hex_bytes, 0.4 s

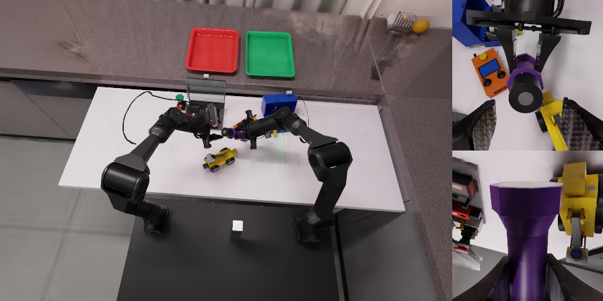R 67 859 515, -74 67 8, 10 23 -97, 30. L -10 781 486, 69 68 24, 16 18 -97, 55. Camera 995, 2 89 46, 100 -2 0

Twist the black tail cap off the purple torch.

800800800800800800FFF7F68228FD80080080070F
